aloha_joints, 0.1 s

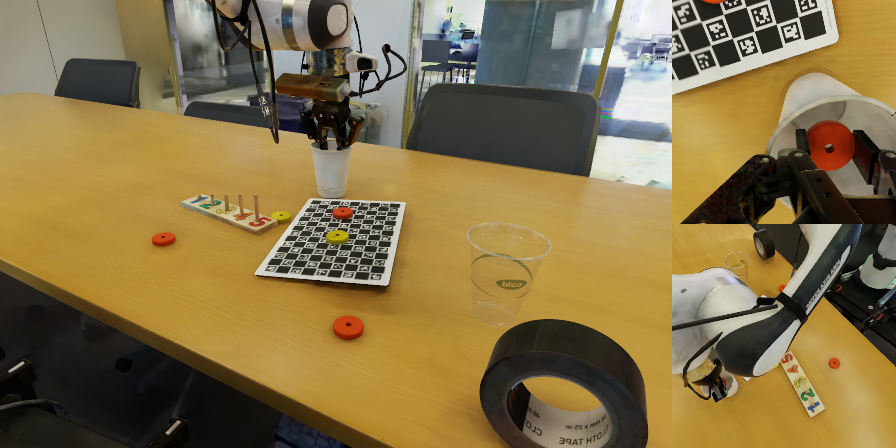R joints -1 55 -1 -58 1 119 5, 805 -22 84, 9 0 -100, 13 99 1, 37. Camera -9 -370 352, 83 35 -43, 39 -92 1
[-0.019, 0.958, -0.021, -1.018, 0.017, 2.082, 0.088, 0.42]

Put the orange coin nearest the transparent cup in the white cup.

[-0.017, 0.949, -0.023, -1.038, 0.015, 2.100, 0.090, 0.00]
